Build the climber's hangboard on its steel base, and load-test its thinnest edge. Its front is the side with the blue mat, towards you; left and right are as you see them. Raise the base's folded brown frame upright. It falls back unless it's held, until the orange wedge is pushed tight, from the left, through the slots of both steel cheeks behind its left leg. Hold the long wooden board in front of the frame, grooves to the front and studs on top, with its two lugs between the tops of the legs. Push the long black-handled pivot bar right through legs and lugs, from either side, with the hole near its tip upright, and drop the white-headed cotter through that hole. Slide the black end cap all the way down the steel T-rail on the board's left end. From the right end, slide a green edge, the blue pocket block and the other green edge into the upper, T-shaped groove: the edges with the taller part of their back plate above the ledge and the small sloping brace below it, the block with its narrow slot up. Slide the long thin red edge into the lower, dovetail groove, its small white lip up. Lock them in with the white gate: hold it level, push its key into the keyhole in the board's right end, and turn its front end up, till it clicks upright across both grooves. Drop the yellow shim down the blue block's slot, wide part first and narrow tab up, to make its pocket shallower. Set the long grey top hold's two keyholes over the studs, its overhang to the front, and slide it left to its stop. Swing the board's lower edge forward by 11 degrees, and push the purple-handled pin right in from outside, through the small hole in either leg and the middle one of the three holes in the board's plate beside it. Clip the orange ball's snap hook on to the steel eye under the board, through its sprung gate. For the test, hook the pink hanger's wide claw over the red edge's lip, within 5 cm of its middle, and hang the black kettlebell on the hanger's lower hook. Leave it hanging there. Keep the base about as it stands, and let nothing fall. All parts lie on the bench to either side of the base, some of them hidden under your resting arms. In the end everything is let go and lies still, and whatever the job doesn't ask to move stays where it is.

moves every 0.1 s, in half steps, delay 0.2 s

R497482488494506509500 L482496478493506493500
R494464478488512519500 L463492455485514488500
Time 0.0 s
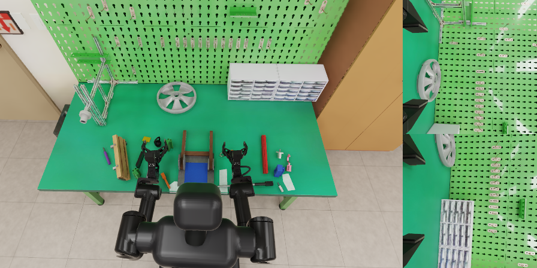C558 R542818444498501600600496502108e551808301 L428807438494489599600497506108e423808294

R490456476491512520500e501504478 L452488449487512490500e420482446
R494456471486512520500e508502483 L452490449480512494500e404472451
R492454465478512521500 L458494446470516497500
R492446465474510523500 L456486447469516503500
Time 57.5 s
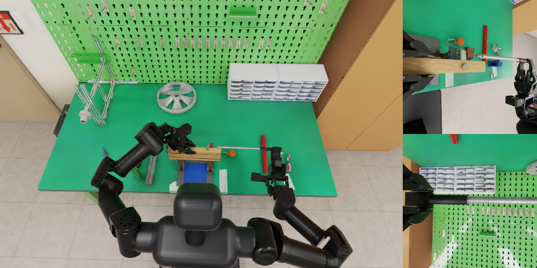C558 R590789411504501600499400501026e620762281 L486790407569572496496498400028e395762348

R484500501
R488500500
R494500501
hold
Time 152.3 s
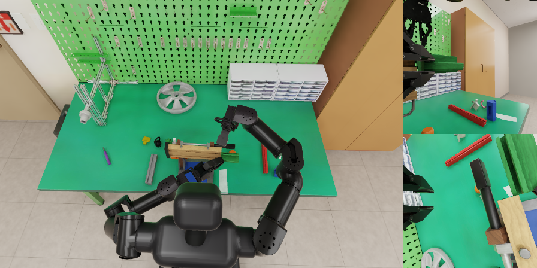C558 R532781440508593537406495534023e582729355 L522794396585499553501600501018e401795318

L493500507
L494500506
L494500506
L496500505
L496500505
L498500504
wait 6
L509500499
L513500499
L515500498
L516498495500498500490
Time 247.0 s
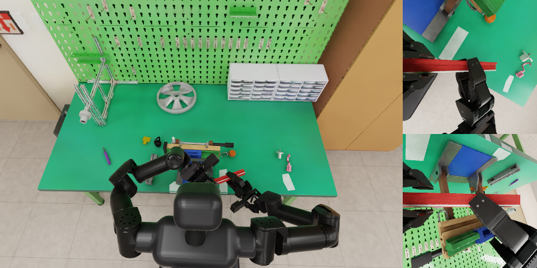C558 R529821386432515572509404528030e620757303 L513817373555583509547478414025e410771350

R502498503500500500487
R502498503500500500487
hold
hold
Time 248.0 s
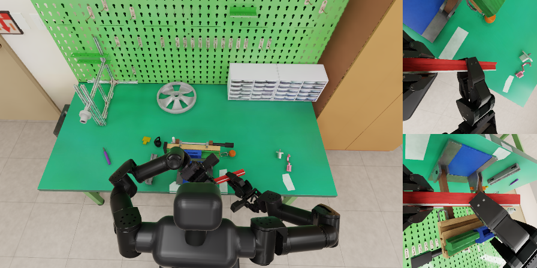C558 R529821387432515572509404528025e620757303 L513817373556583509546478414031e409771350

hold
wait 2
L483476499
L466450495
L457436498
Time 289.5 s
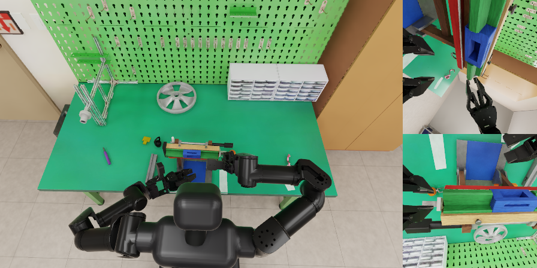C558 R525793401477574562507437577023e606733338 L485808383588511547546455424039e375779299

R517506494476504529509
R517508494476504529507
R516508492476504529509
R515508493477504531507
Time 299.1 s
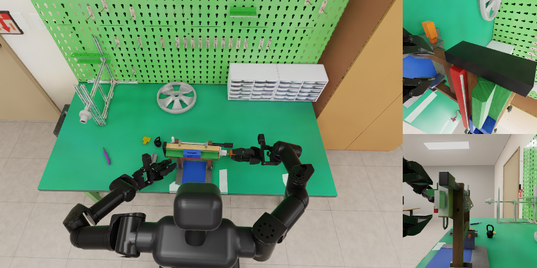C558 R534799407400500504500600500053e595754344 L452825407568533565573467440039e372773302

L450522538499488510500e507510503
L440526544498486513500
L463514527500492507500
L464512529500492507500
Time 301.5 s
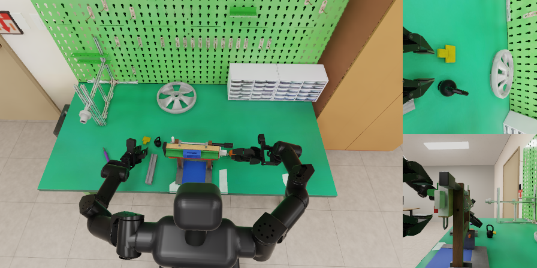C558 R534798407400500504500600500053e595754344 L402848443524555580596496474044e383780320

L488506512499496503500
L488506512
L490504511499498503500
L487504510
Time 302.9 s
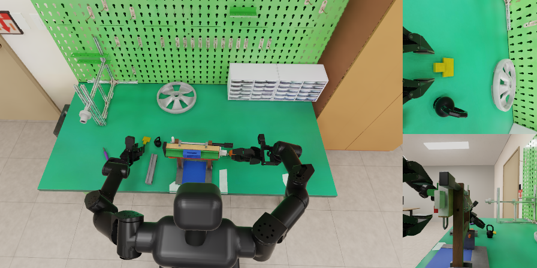C558 R534798407400500504500600500053e595754344 L397854451518556581598501478044e391781329

L502516534
L505516532
L504506521500498500465
L502498511500498500465
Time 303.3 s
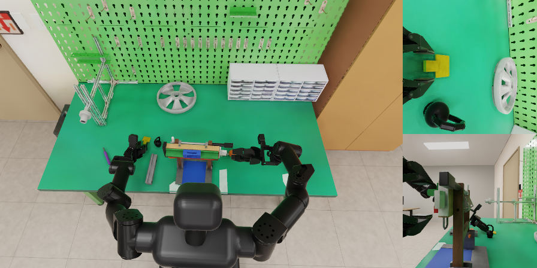C558 R534798407400500504500600500053e595754344 L399858458518555582597501478044e403781339

L497496502501500502475
L500500500500500500489
L500500500500500500489
L496500498500500500489
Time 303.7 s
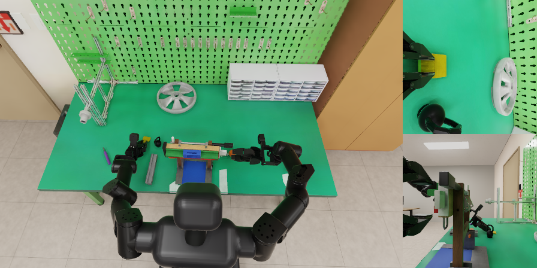C558 R534798407400500504500600500053e595754344 L399858460518555582598501478022e407780342

L499480498
L498462497
L495440489
L497430483
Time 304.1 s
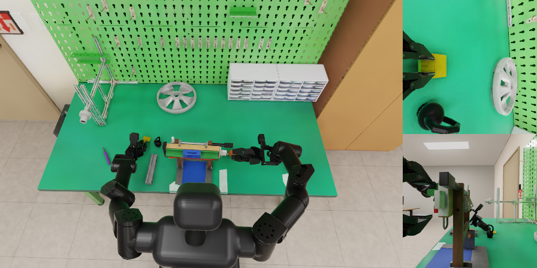C558 R534798407400500504500600500053e595754344 L399856459517555582598501479022e403780340

L498452489
L500482496
L503502498
hold
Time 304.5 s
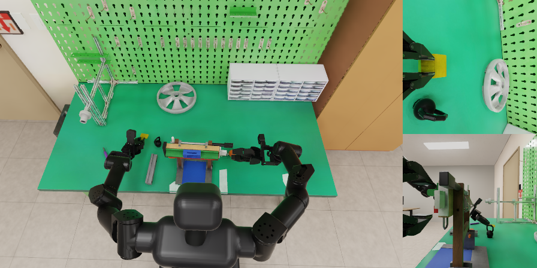C558 R534798407400500504500600500053e595754344 L398846458518554582598501478022e392779333

hold
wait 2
R487506487509498495500 L520476502504508502490
R475512471517496490500 L538452505507516503490
R471512461519496488500 L547440508509520504490
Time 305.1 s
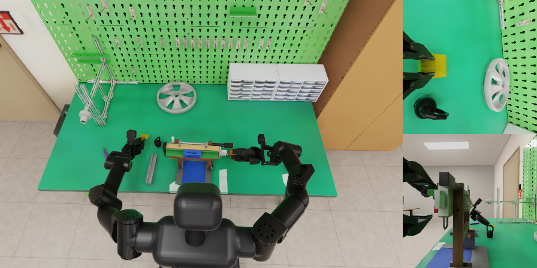C558 R534799407400501504501600501053e596754343 L399845457518554582597501478022e392779332

R480508472512498493500 L531460504507512503490
R479508470512498493500 L532458506507512503490
R473514467517498490500 L539450506508518505490
R468514459519498488500 L547438508510520505490
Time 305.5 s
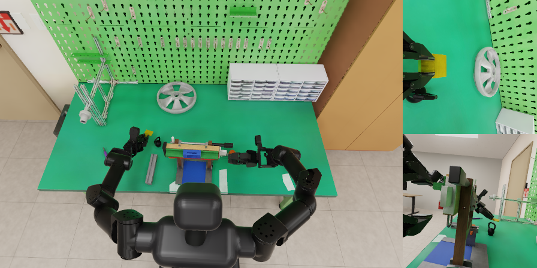C558 R529801401400508503509599513053e603753337 L407836459526551582595504468022e389777331

R479508470512498493500 L532456506508514505490
R479508470512498493500 L533458503507514503490
R474514469519498488500 L540450504508518505490
R467514457519496488500 L549438507510520505490
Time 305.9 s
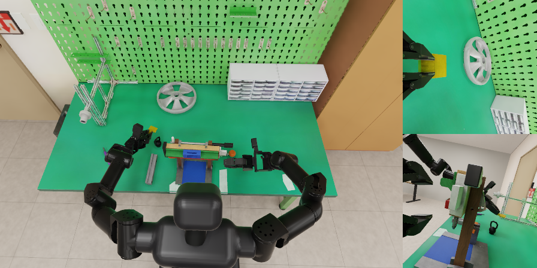C558 R524803395401515503516596524053e608752331 L415827459533547581590509458022e387775331

R478510469512496493500 L532456506507514503490
R479510470512496493500 L533460501507514503490
R474514469519498488500 L541452498509518506490
R466514460519498488500 L553440498511522507490
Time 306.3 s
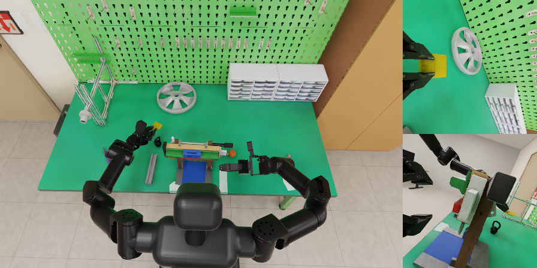C558 R518806389403522504522591536053e612752326 L422818460542544580585514448022e386772332

R477510470512498493500 L535456500508516505490
R478510469512496493500 L535460495508516505490
R472516466519498488500 L544456492510520508490
R464516456520496487500 L555444490510522508490
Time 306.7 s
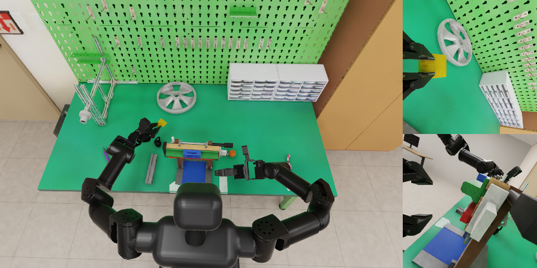C558 R513808384404529506528584546053e614752323 L431809460550542576577520439022e385770333

R478510469510496494500 L534464493506514506490
R479510470512498493500 L531466490507514507490
R472516466518498487500 L543462483508520509490
R463516452518496487500 L554452481510524508490e501494506
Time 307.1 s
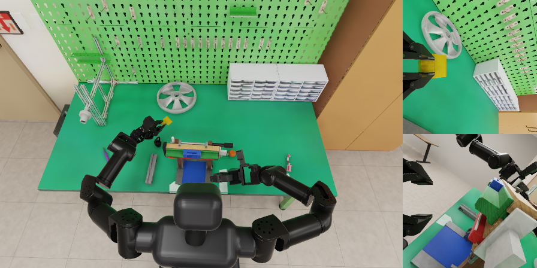C558 R508811378407535508534575557053e615752320 L439801458557540572568527432022e384767334

R463516455520496487500e502518485 L552452482511524510490e502494508
R463516455520496487500e501520486 L556450480511524510490
R463514455517496490500 L556452480511522510490
R478508471509498495500 L556452480511522510490
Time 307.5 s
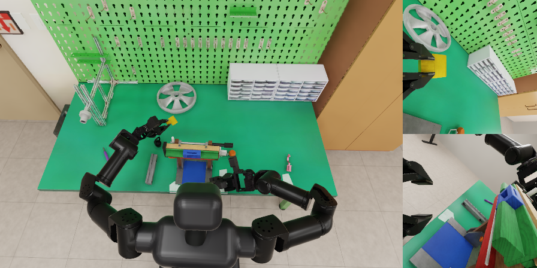C558 R501814370412545514541560569053e616754318 L450792453566541564552537423022e384765336

R492502486 L556454477511524510490
L556454480510524508490
L555456475512524512490
L555456471512526516490
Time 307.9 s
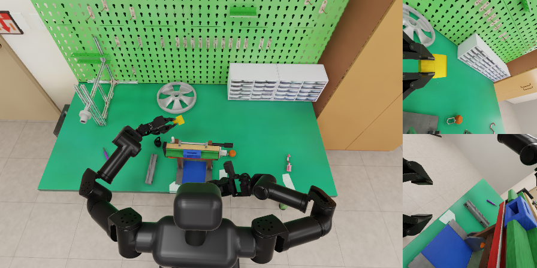C558 R498815367412546515541556572053e616755317 L459785449571541557539544419022e385763338

L544464476509522511490
L540466473510522513490
L544470464513526520490
L548468456515530524490
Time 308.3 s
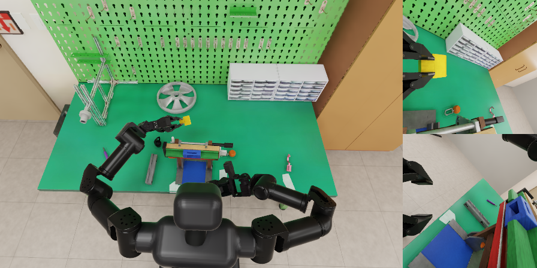C558 R498815366412546515541556572053e616755317 L468778444576544547521553417022e386759341

L544470454515530524490
L537476454515528524490
L534480453515528524490
L532484452514526527490
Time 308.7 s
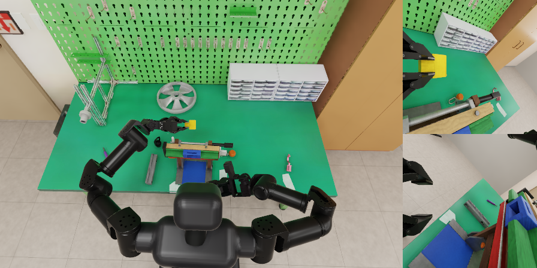C558 R498815366412546515541556572053e616755317 L476773436576553537495561421022e386755343

L530484453514526527490
L529484452514528527490
L526486454514526527490
L522488459516524526490
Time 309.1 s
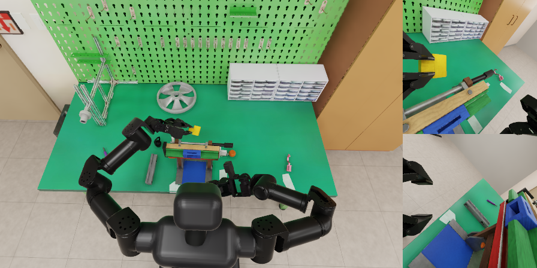C558 R498815366412546515541556572053e616755317 L482770426571564528469565431022e387751345

L520490460517524527490
L514494461515524528490
L512494462516524530490e513486513
L508498467516522530490e513488513
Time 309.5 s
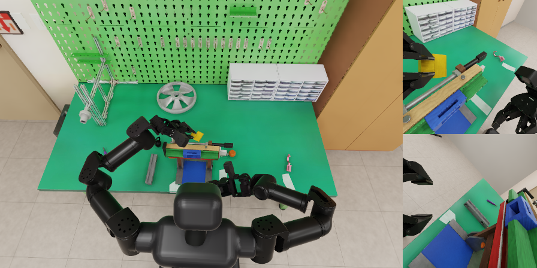C558 R498815366412546515541556572053e616755317 L486769417561576523443562447022e388746348

L510498466515520528490
L504500469516520530490
L502500468516520530490
L501500471516520530490
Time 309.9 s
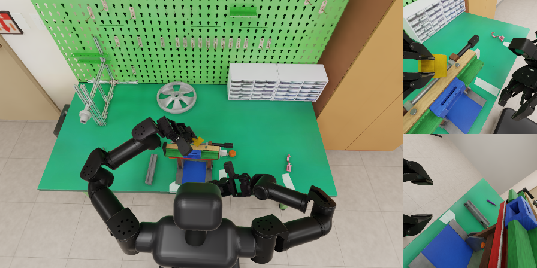C558 R498815366412546515541556572053e616755317 L486769411548584524426554461022e390744350

L500502474519520531490
L500504477519518531490
L497504476517518532490
L496504482519518531490
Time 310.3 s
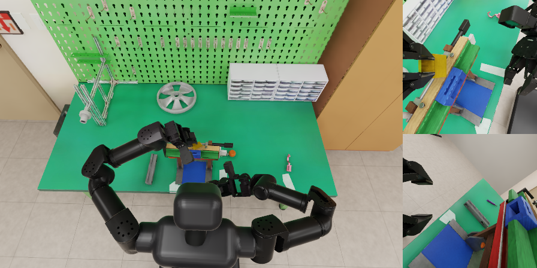C558 R498815366412546515541556572053e616755317 L485770406533590530411540477022e393740352

L495504484519516531490
L496504490512510519490
L498504492510510517490
L491506494514510522490
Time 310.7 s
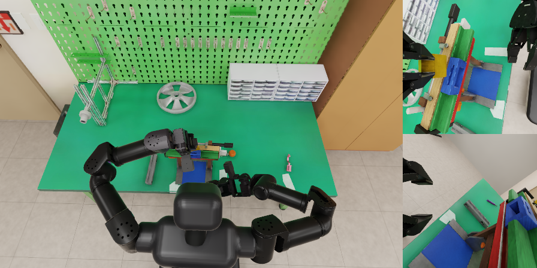C558 R498815366412546515541556572053e616755317 L484771403518591538403522491022e395736354

L496506490512510519490e507466503
L496504490513510520490e507462503
L489502493516510526490
L493504493513510520490
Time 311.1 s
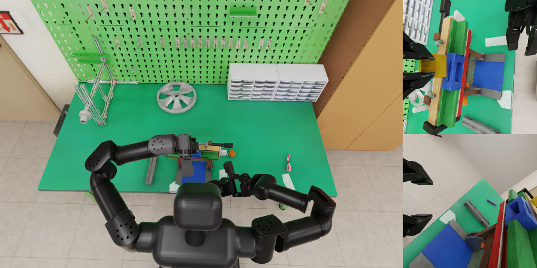C558 R498815366412546515541556572053e616755317 L483773401508589544400510499022e397733355

L500502496505506509490
Le500484500
Le500486500
hold
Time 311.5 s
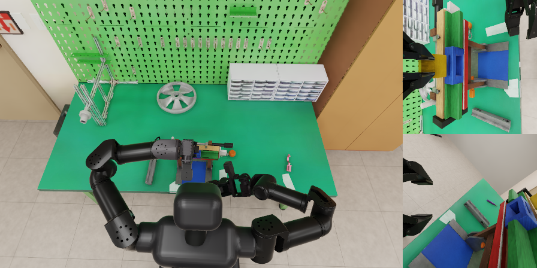C558 R498815366412546515541556572053e616755317 L482773400502587549400500504022e398730355

hold
hold
L500506500
L501514502
L503516501502500499490
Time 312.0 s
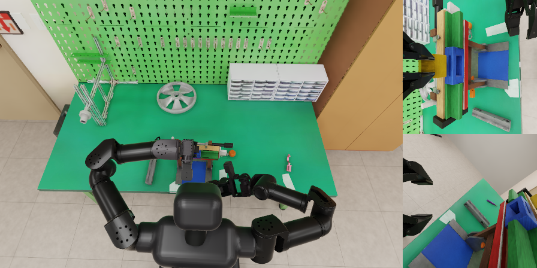C558 R498815366412546515541556572053e616755317 L482773400501587550400499504022e398729355

L502514499e498486497
L502514499e498480497
L497510502
L497510502
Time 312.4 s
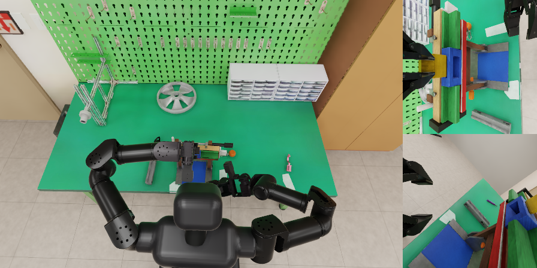C558 R498815366412546515541556572053e616755317 L483776400502586550400500505022e398728355

L498508501
L500504500
hold
hold
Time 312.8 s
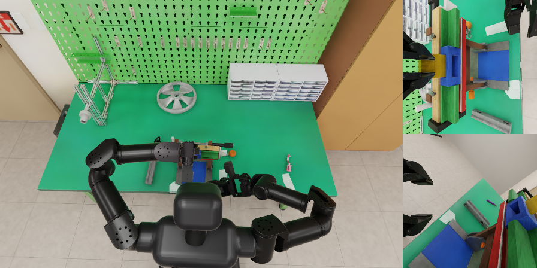C558 R498815366412546515541556572053e616755317 L482777400502586551400499504022e398727355

L498514501
L498526501497500499490
L498534501496500500490
L499530503496500500490
L501520502496500500514
L500508500498500501513
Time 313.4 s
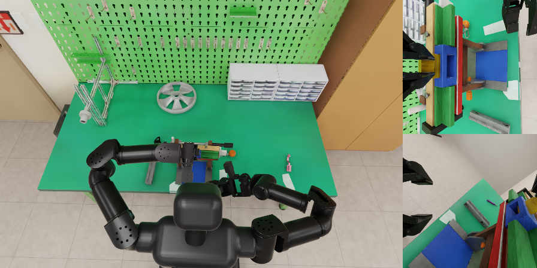C558 R498815366412546515541556572053e616755317 L482781401502587549400500505022e398729355

L500502500500500500511
hold
hold
hold
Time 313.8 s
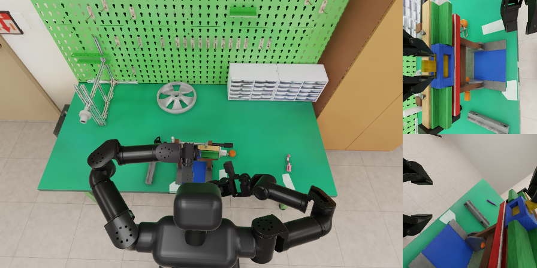C558 R498815366412546515541556572053e616755317 L482783401502587548400499505034e398729355

hold
L500480488
L499460479
L500446477e493460493
L500444477e494456490
L497464488
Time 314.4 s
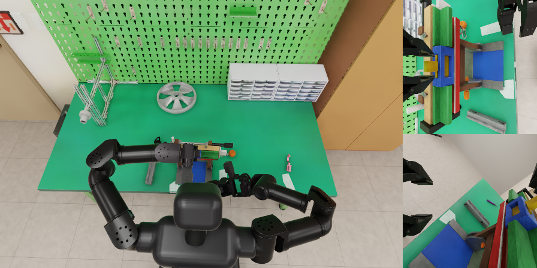C558 R498815366412546515541556572053e616755317 L482779398502588547400500505034e397728355

L496484498
L498498501
L498498501
hold
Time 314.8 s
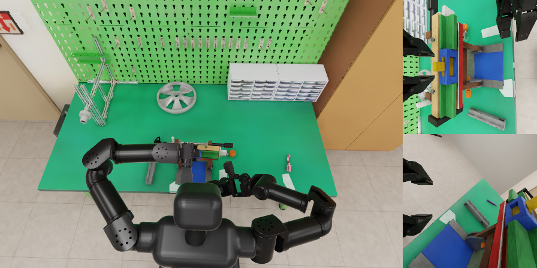C558 R498815366412546515541556572053e616755317 L482773395502588548400500505034e396723354

L476518499497500499507
L453536496496500500507
L440548494494500501505
L442550493493502500508
L439550493493500500507
L439550493493500500505
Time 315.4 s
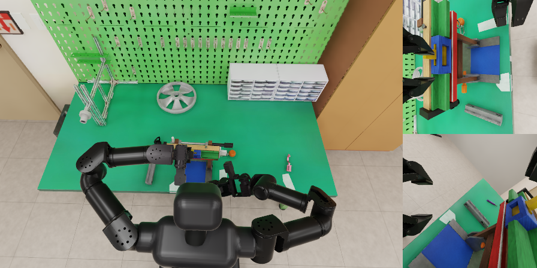C558 R498815366412546515541556572053e616755317 L474780395503589546400500506041e389726349

L442550493493500500509
L441550496494500501509
L443550495494500501506
L444552497493500500508
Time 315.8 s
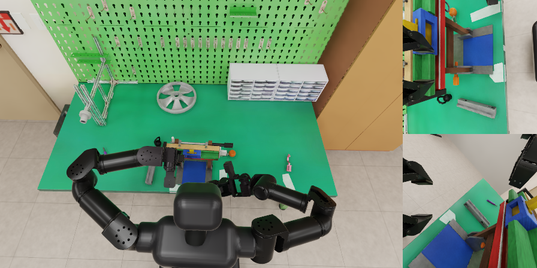C558 R498815366412546515541556572053e616755317 L462789394503591542400500506051e381730342

L443554500493498500507
L443554502494498501505
L447556505494500501500
L448558506494500499500
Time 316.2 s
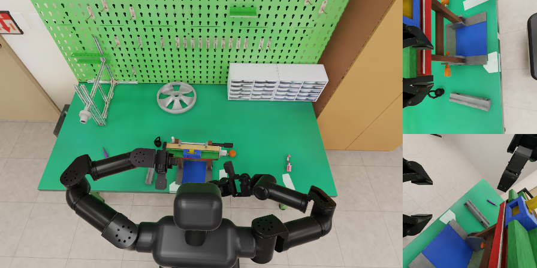C558 R498815366412546515541556572053e616755317 L451799394503592539400500507060e375733336

L449558508494498499500
L450560510494498501500
L452560510494500501500
L453560512493500500500
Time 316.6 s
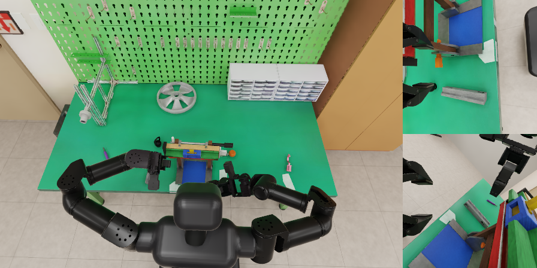C558 R498815366412546515541556572053e616755317 L442810396504593536400501507061e372735331

L452560513493498500500
L453560515
L455560514494500501500
L453562512494500501500
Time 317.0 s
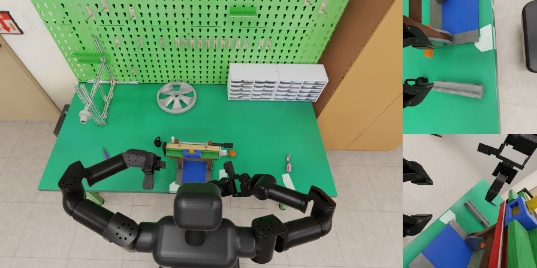C558 R498815366412546515541556572053e616755317 L433821399504594533400502508061e371738331

L456562516494500501500e505526504
L460558511494500501500e506526506
L476538507
L483530506
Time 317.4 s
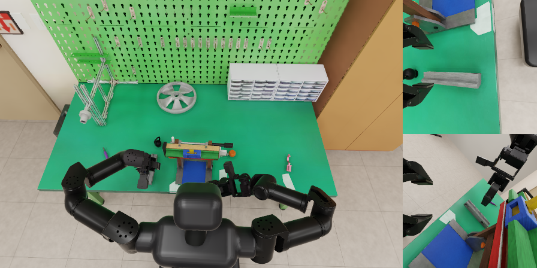C558 R498815366412546515541556572053e616755317 L424833402503595530400501508061e372741331

L483530506497500499500
L480530505
L484524505
L488520503
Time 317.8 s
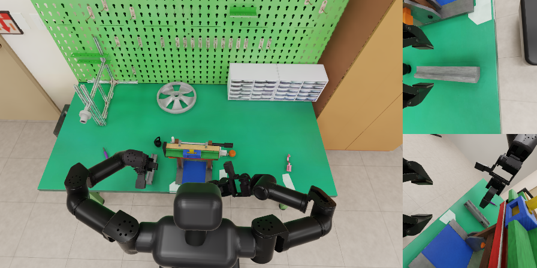C558 R498815366412546515541556572053e616755317 L420839404504596528400502507061e373743332

L489518502497502499500
L491514501
L492514502
L492514502
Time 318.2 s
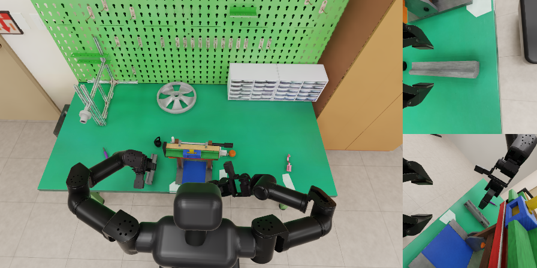C558 R498815366412546515541556572053e616755317 L417842405504596527400502508061e374744333

L492514502
L496508500
L501504497
L502502499
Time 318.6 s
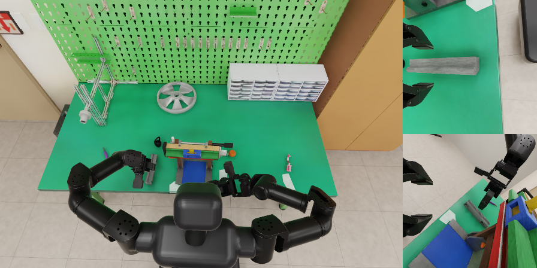C558 R498815366412546515541556572053e616755317 L415844405504596527400502508061e374745334

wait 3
L501530506496500500500
L502556511
L501558509496500500500
L500548507
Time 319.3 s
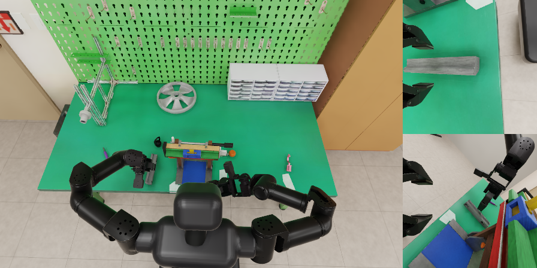C558 R498815366412546515541556572053e616755317 L416848406504596526400502508061e376746335

L501538509
L501536506
L499522503500500500463
L500508500500500500463
